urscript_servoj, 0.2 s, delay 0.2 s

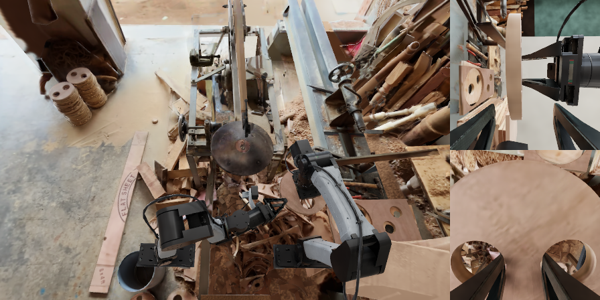R joints 12 75 65 -80 12 92, 206 -248 107, 4 -21 -98, -98 -17 0, 39. L joints -73 105 28 78 -10 -90, 154 -161 106, 45 -89 2, 0 2 100, 63. Camera -89 41 923, 49 0 -87, 1 -100 1
servoj([0.2018, 1.3100, 1.1395, -1.4020, 0.2112, 1.5978]) # right
rq_move(152) # right
servoj([-1.2794, 1.8382, 0.4909, 1.3653, -0.1732, -1.5776]) # left
rq_move(91) # left

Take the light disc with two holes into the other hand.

rq_move(255) # right
servoj([-1.2588, 1.8945, 0.5788, 1.3033, -0.1523, -1.5737]) # left
rq_move(94) # left
